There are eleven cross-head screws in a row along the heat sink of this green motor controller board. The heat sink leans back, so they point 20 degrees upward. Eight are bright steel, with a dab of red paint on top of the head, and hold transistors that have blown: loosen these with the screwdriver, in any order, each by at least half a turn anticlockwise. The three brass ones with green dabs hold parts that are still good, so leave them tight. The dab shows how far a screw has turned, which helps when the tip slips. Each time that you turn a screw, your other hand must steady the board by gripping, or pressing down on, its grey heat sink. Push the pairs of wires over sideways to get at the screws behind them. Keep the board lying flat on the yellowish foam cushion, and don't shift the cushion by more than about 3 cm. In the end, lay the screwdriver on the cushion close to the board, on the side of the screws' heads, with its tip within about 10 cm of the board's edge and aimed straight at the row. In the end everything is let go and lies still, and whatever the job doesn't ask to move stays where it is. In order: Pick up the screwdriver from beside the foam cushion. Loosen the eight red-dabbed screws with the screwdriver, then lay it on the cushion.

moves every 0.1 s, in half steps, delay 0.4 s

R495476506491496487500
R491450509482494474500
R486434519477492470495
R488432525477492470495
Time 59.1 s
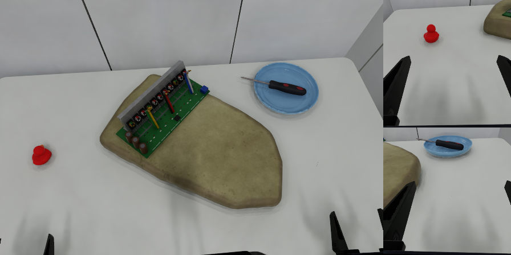C561 R583632275495499600600501505097 L417636261490505599599504509097

R491436535477492472495
R488438543478490474500
R489444553476488474500
R496448562477490472500
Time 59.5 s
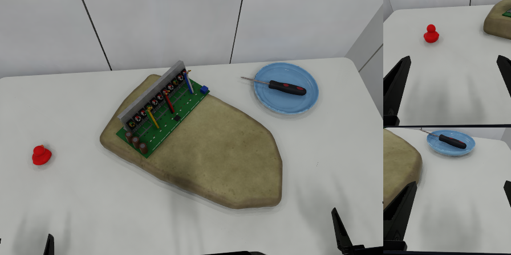C561 R581624277490511599598485512095 L417636261490505599599504509097

R492456568478484474495
R489462569480482476495
R499474552485492485500
R497480556485490487500
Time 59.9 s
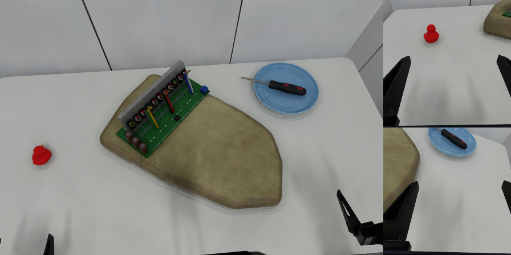C561 R579613285487528595592469522091 L417636261490505599599504509097

R496482564484484482500
R498484562485486487500
R502494566485488487495
R501496570487486485495
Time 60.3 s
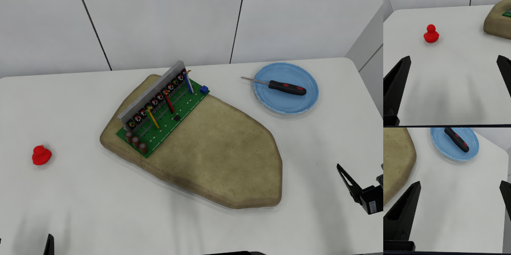C561 R577606296483542589584459536087 L417636261490505599599504509097

R501498570487486487500
R503508571485486489500
R503510575485484489500
R505514577485484489500
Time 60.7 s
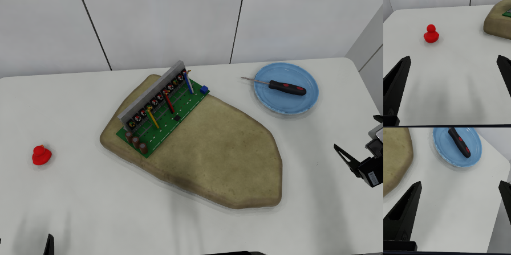C561 R576604307478551583574454548084 L417636261490505599599504509097

R507524577485482491495
R507528575487482491495
R509530575487484491500
R509536571489484493500
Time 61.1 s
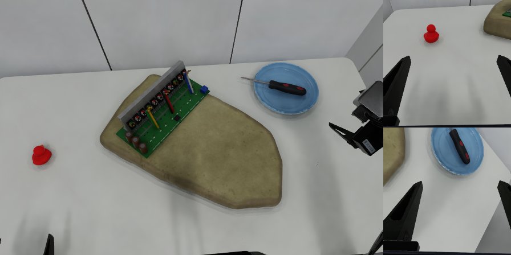C561 R575605321474561575564453561083 L417636261490505599599504509097

R512542569488482495500
R512546565488484495500
R512550563490484495495
R510552561490484497495
